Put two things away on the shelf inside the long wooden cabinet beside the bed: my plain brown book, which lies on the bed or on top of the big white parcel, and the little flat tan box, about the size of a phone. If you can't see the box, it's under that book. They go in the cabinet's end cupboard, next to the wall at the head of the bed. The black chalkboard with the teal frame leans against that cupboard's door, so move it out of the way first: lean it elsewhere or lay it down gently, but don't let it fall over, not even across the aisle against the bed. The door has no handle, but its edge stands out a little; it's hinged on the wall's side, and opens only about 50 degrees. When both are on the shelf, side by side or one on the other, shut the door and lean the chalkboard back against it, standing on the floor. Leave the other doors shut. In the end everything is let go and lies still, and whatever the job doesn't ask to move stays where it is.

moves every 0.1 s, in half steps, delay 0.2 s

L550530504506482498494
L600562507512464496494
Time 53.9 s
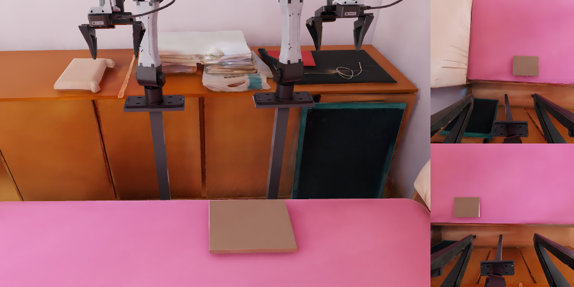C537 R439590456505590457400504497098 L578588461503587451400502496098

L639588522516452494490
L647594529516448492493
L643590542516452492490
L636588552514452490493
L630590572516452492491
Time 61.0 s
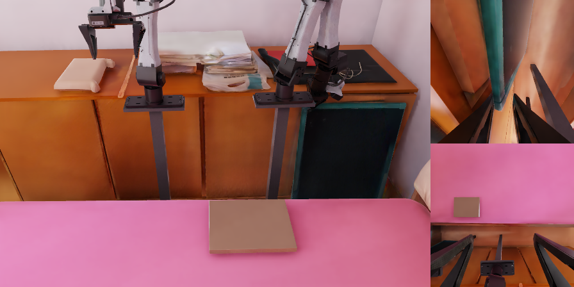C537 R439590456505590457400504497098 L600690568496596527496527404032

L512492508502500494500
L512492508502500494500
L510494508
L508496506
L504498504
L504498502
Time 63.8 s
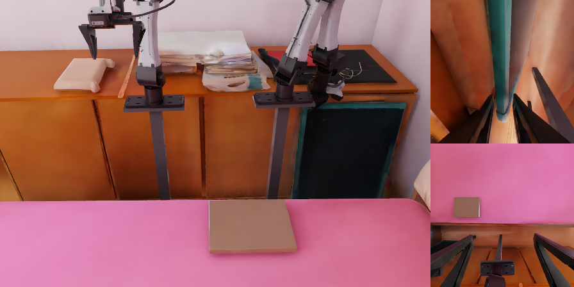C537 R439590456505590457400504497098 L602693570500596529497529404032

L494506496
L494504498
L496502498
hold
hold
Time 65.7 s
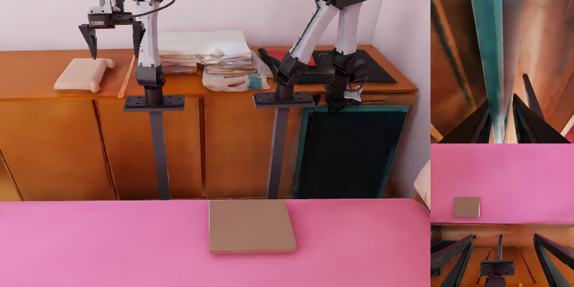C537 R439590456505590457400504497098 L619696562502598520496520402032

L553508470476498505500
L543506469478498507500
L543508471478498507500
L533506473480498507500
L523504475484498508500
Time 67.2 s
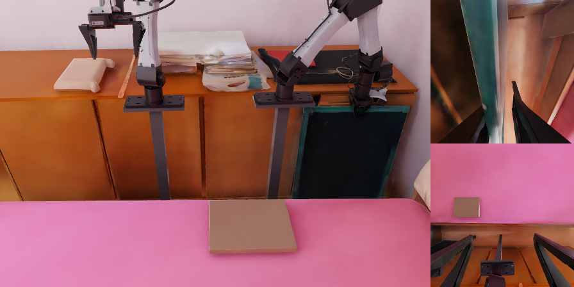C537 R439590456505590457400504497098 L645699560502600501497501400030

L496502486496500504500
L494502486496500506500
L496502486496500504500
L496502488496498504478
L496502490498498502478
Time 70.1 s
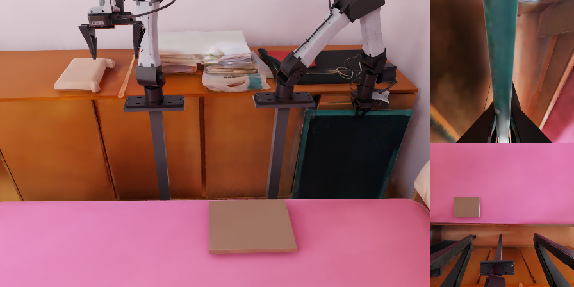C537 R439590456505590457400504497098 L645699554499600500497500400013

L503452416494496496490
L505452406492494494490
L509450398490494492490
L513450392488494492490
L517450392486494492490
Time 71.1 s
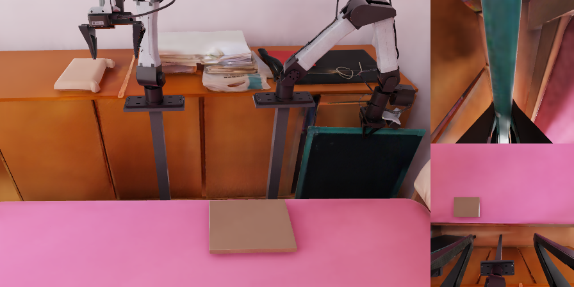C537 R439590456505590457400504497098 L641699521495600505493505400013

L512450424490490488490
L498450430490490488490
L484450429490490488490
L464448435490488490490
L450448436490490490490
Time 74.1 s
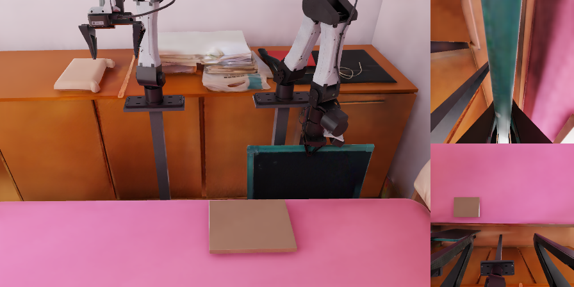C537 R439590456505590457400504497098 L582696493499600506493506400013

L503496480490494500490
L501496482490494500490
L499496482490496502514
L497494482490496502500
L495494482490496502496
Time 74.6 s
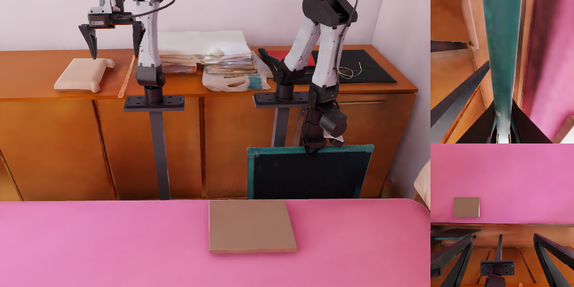C537 R439590456505590457400504497098 L582697492501600505495505400014

L494494484490496504487
L494494488492496504493
L494494490494498504500
L496494490494498502500
L496494490494498502500
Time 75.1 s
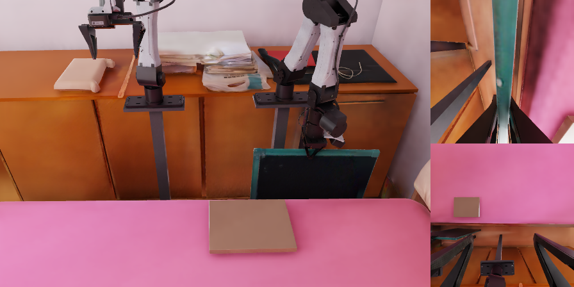C537 R439590456505590457400504497098 L583697491502600504496504400014

L498494490494498502506
L498494490496498502506
L502498496498500500505
L502502504
L504504508
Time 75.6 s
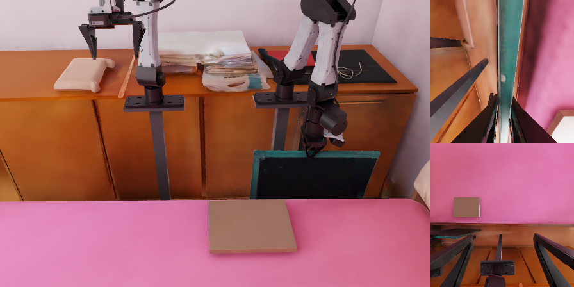C537 R439590456505590457400504497098 L582696489500600499498499400019

L502504508
L502506490508502498500
L503510472512502498500
L504514450516502498500
L500516444520500499500
L497516452524496499500
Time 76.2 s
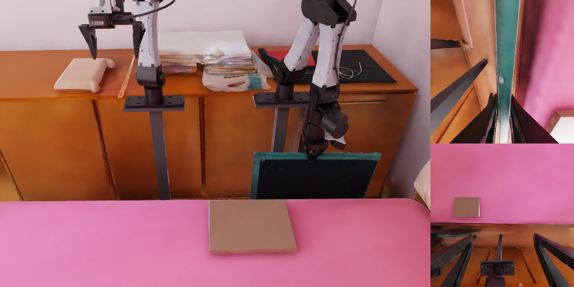C537 R439590456505590457400504497098 L582696485500600500497500400020

L495516470526494499500
L496514492526494501500
L496512506528496501515
L496512514526496501515
L496510514524496501508
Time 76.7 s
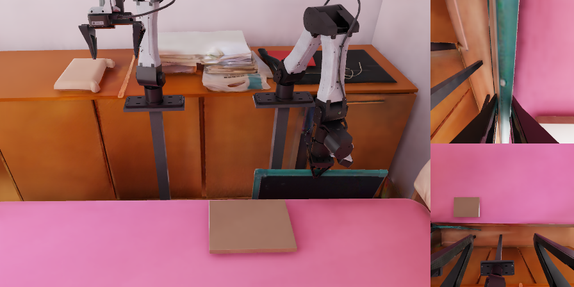C537 R439590456505590457400504497098 L582698468501600505495505400023

L497508520522496499500
L497508522522498499522
L497508522520498499522
L497510518520498499512
L498510514518498501500
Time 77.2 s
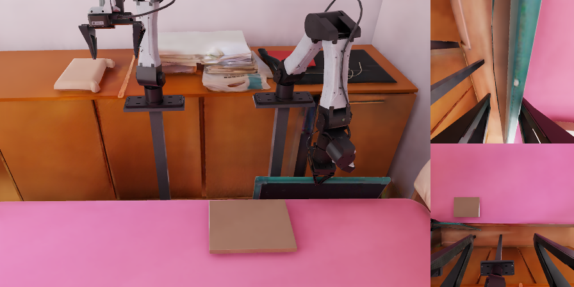C537 R439590456505590457400504497098 L582699465500600510497510401044

L496510514518500501500
L497508518514500500500
L497506520512500500500
L497506522512500498500
L499506520510500498500
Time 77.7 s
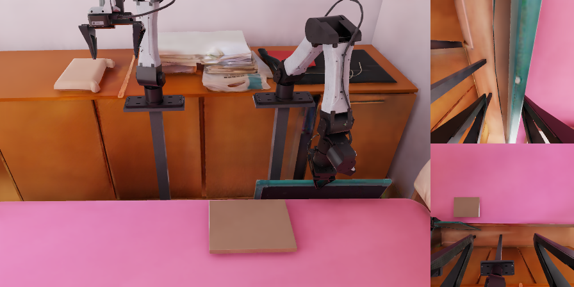C537 R439590456505590457400504497098 L582700463500599515497515401056

L499506518510500498500
L500506516508498498500
L500506514508498500500
L500504512
L500502510
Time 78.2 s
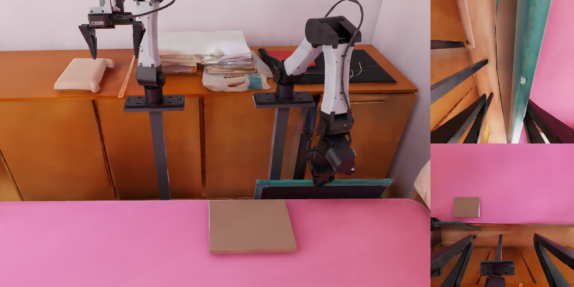C537 R439590456505590457400504497098 L582700465500599517497517401056

L500502510
L500500510
L500500510
L498500510
L498500508
L498500508
L498502506
L498502504
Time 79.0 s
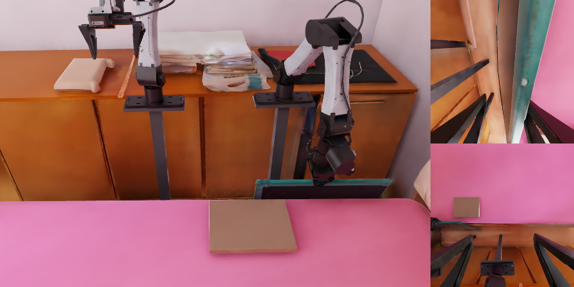C537 R439590456505590457400504497098 L582700465500598518498518402056

L498502504
hold
hold
hold
L500506496504502500485
L500512490510502500485
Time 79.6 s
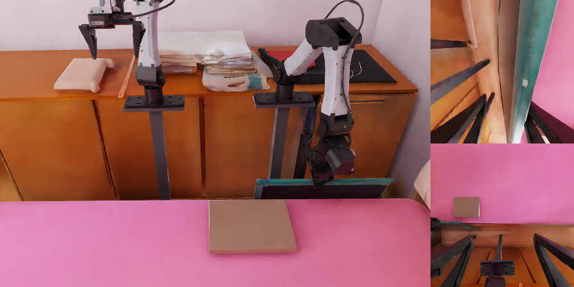C537 R439590456505590457400504497098 L582701466500598519498519402056

L500516484514500500475
L503516478514500498483
L502508484512500498475
L502506492512500498483
L502500504510500498483
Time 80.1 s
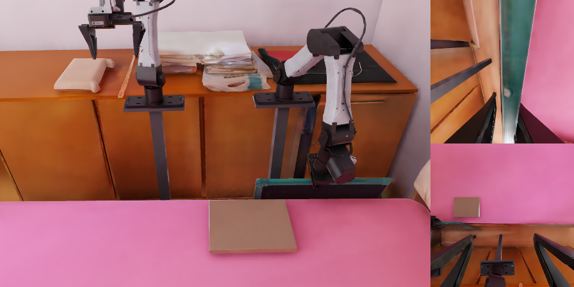C537 R439590456505590457400504497098 L582704463500597525497525403026

L502500506508500498487
L502500504504500498487
L502500504504500498487
L502500504
L502494506502500498490
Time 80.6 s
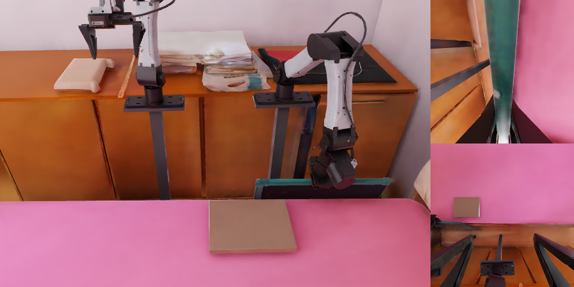C537 R439590456505590457400504497098 L582704462500596529498529404013

L502486508500500498490
L502474512496500500490
L502462514494500500490
L500456514490502500490
L498448508488502500490
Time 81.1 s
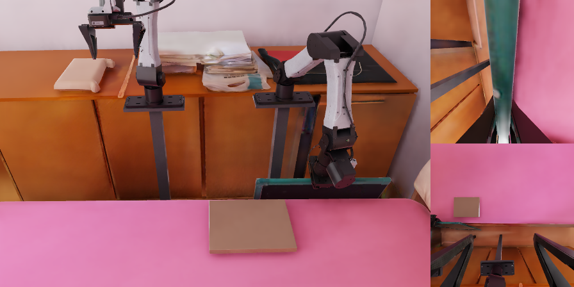C537 R439590456505590457400504497098 L582704463500596528498528404013

L498446504484502502490
L500442500480502501490
L504446490482502499490
L509454480484500500490
L511470472486500498490
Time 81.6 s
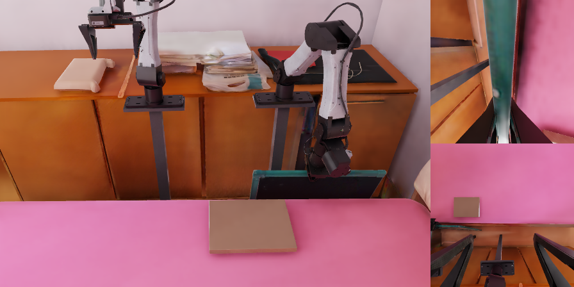C537 R439590456505590457400504497098 L580701469500597525497525403013

L513478474488500498490
L511482478490502498490
L511486482492502500490
L508490486
L508496490
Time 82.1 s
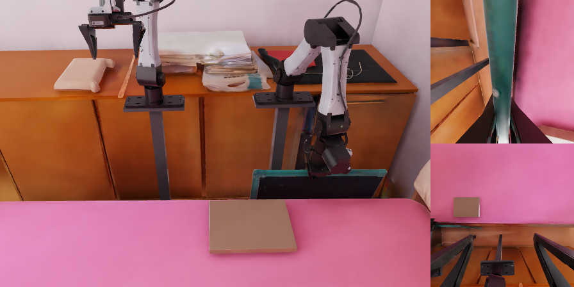C537 R439590456505590457400504497098 L580701467500598521497521402013

L506494492
L506492494
L506492494
L506492494
L506492494
L506492494
L506494494
L506494494
L506494494
L504494494
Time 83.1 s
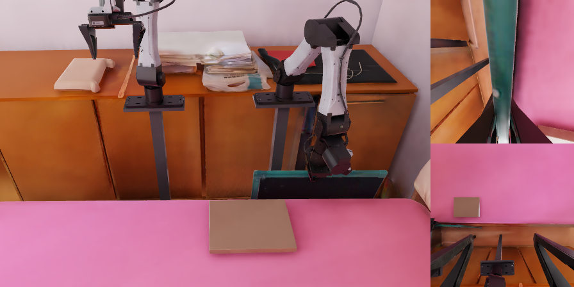C537 R439590456505590457400504497098 L580701467500598520497520402013

L502494494
L500494492
L500496492
L500496492
L500500494
L500506494
L500506494
L500506494
L500506494498500498514
L500506494
L500506494
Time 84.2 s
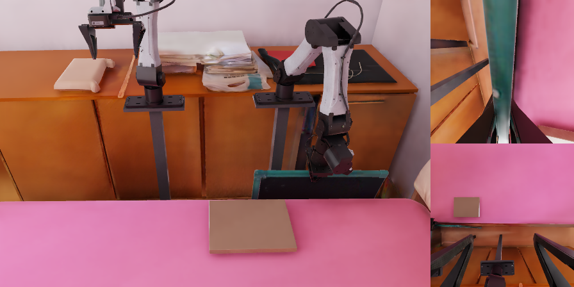C537 R439590456505590457400504497098 L581701467500598520497520402014

L500508490496500498490
L500508490496500498490
L500508492496500500494
L498508496
L498506500
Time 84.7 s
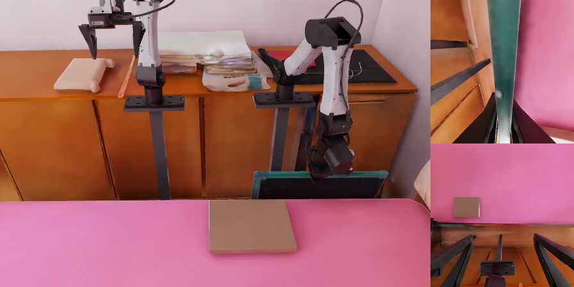C537 R439590456505590457400504497098 L581701466500598519497519402017

L498506500
L498506500500500500519
L498506500502500500519
L498504500502500500531
L500500496500498500521
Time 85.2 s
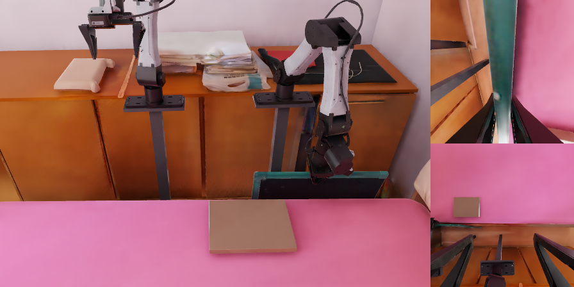C537 R439590456505590457400504497098 L582701466501598519497519402030

L500498494498498500512
L502498494
L500498494
L500496494
L500498494
L500498496
hold
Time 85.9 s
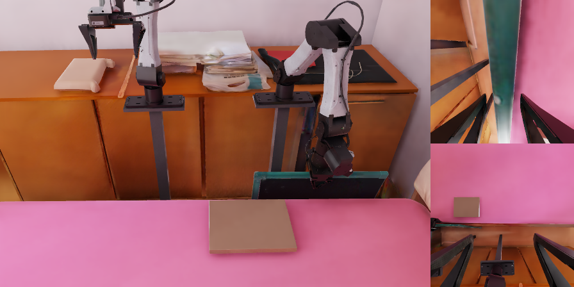C537 R439590456505590457400504497098 L581702466500598519497519402056

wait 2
L500460492
L500424486
L518400489
L536390493498500502500
L579416532498500508491
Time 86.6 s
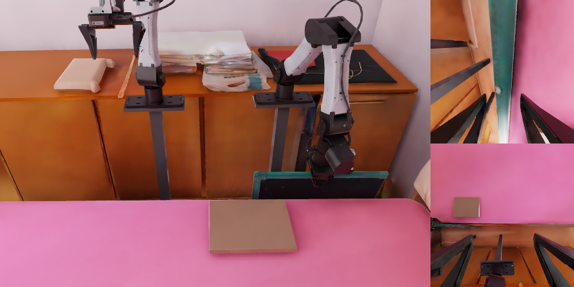C537 R439590456505590457400504497098 L582697465500598519498519402056

L618442574500502512491
L635458608498504512488
L626464620496510512493
L608462625490516510489
L600462625488520508492
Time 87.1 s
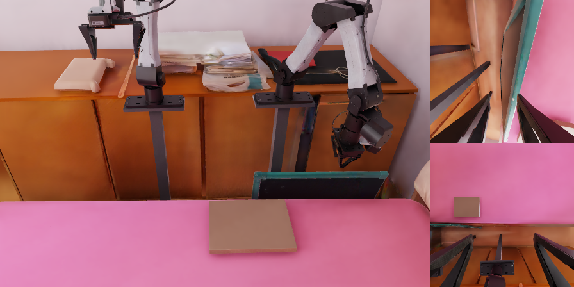C537 R439590456505590457400504497098 L603684473496599515506515401043

L584464637486522504489
L572466642486522502492
L551468652486522500488
L543468653486522498492
L521470657486522496489
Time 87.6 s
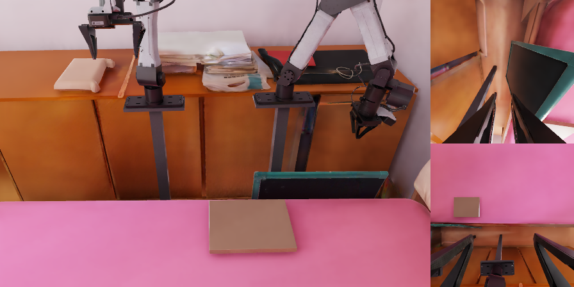C537 R439590456505590457400504497098 L623679502492599508508509401026

L507470656488524494492
L483472656490524492491
L471472653492524490494
L462482639494524490490
L462490627494524488494
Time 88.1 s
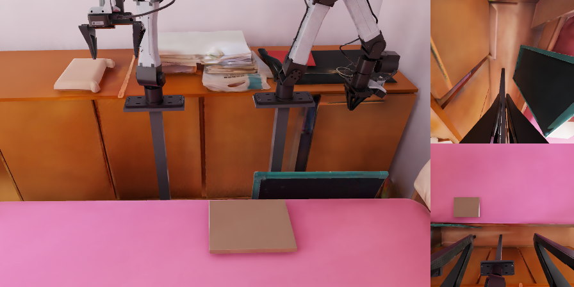C537 R439590456505590457400504497098 L625674537494600502509503400008

L471504605496524490500
L481512595496524490500
L493520588498522490500
L497530586498520492500
L508520558498516490500
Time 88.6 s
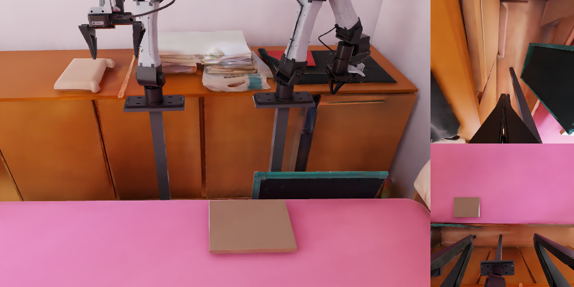C537 R439590456505590457400504497098 L616674563496600500506500400000

L517508533500516490500
L520498511500514490500
L520498507500510490500
L518498505500508492500
L518498503500506492500
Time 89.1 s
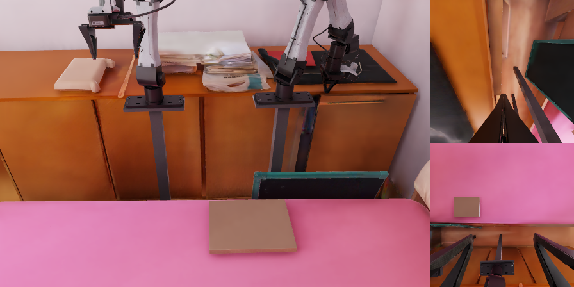C537 R439590456505590457400504497098 L614677571496600499502500400000

L514498502500504494500
L510500502
L506500500
hold
hold
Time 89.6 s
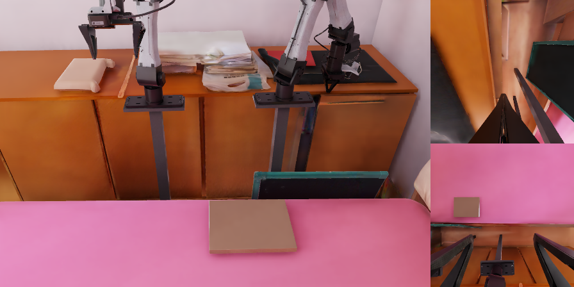C537 R439590456505590457400504497098 L616677572499600500499500400000

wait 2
L498504504
L498510508
L500512508
L500516506
L498518506
L498516506
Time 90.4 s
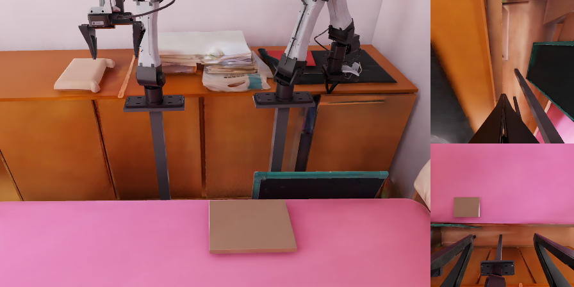C537 R439590456505590457400504497098 L617678572500600499499499400000

L496518506
L494520504
L492520502
L490522500
L490522500
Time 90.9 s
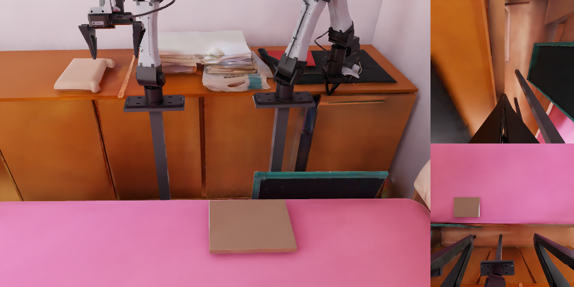C537 R439590456505590457400504497098 L618681573500600500498500400000

L488522498
L500500500500500500500
L500500500
hold
hold
hold
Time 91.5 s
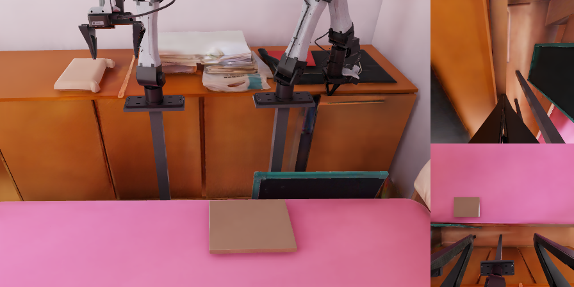C537 R439590456505590457400504497098 L618682573501600501498501400000

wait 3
L498504500
L500504500
hold
hold
L500522492500498500500
L500526484500494500500
L497528472500490500500
L497528462500486500500
L498528442498482500500
L498526428496478498500
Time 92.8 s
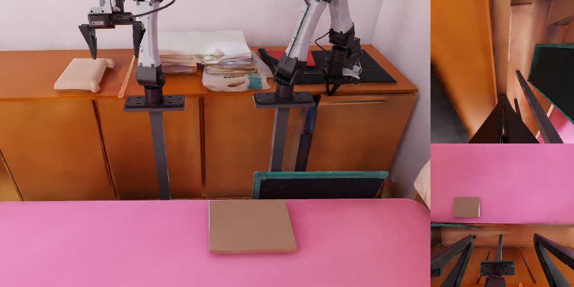C537 R439590456505590457400504497098 L618682573500600502500502400000

L503524412494472498500
L507520404494468498500
L511518400494462498500
L515516400496458496500
L514516422496460496500
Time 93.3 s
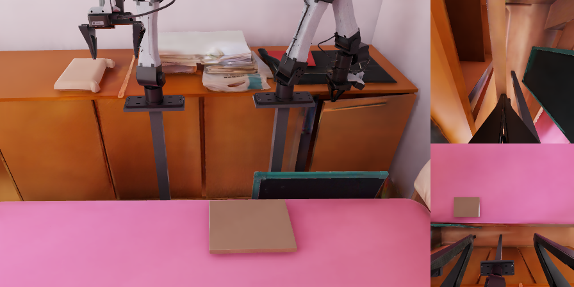C537 R439590456505590457400504497098 L619682560499600503510503401000

L516514426496458494500
L520512427498456496500
L518514439500460496500
L524516433500462498500
L528518431500458498500
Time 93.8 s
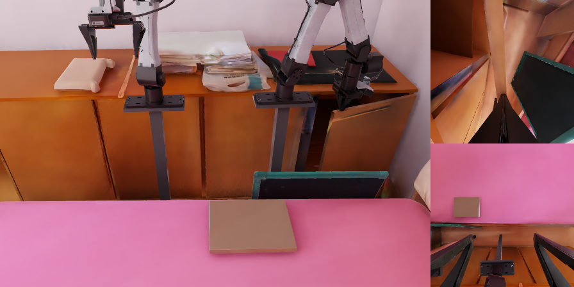C537 R439590456505590457400504497098 L623683543499600502527502404000

L524518443502462500500
L530518441502460500500
L534518441502458500500
L525520453504462502500
L531520453504460500500
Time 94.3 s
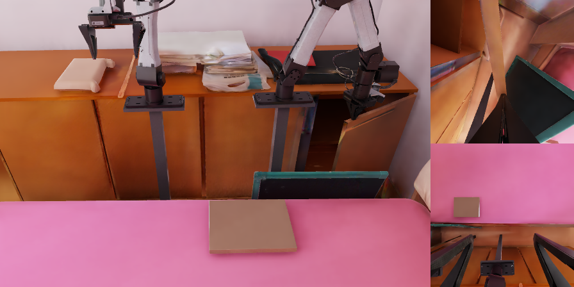C537 R439590456505590457400504497098 L630683528500600500542500409000

L536522451506458502500
L529522461506462502500
L535524459506462502500
L533524463506462502500
L529526471508464506500
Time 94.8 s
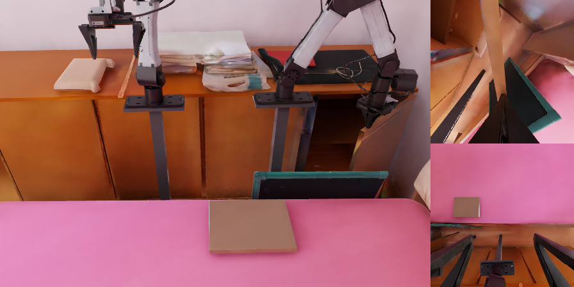C537 R439590456505590457400504497098 L640683515501600499557499418000

L523528479508468504500
L514528488510472506500
L506530498510474508500
L500532504512478508500
L492534512512482508500
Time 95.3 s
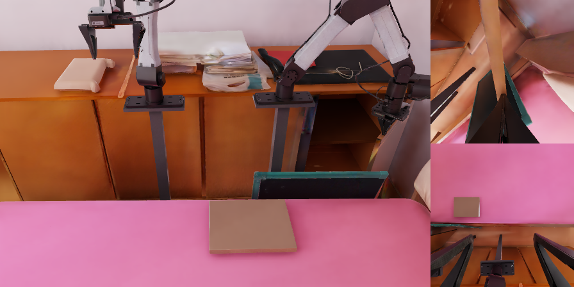C537 R439590456505590457400504497098 L650683505503600498569496428000

L486536516512486510500
L486538516512486510500
L488540514512488510500
L492540510512488508500
L496540508512490506500
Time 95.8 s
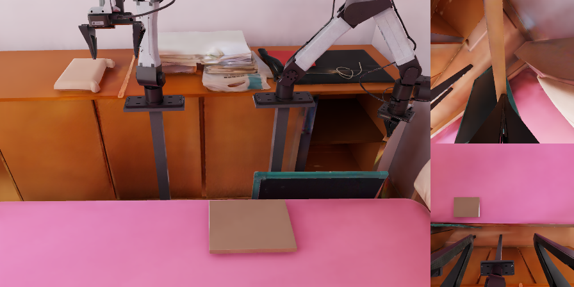C537 R439590456505590457400504497098 L652683502502600498575497434000

L496540510510492504500
L496542512510494502500
L496542512508494500500
L496542510508496500500
L496542512508496500500
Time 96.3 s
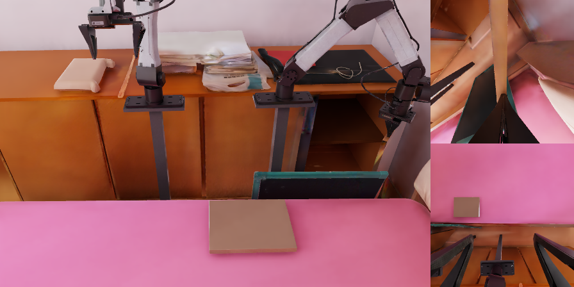C537 R439590456505590457400504497098 L652683502498600499577501436000

L500500500500500500500
hold
L500500500
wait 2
L498500504
L498500504
